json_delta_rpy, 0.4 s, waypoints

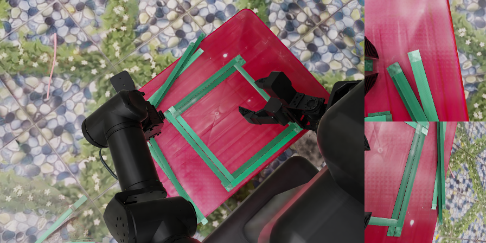R 287 -145 83, 68 15 -72, 23 -97 1, 75. L 409 106 14, 0 -1 -100, -24 -97 1, 18. Camera 158 220 1230, 17 -16 -97, -68 -73 0

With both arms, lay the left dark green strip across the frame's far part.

{"right": {"position": {"x": -2.0, "y": 63.1, "z": -11.2}, "rotation": {"roll": -4.2, "pitch": 10.7, "yaw": 6.5}, "grip": 0.59}, "left": {"position": {"x": 1.0, "y": 7.1, "z": 4.9}, "rotation": {"roll": 0.3, "pitch": -0.1, "yaw": 3.0}, "grip": 0.02}}
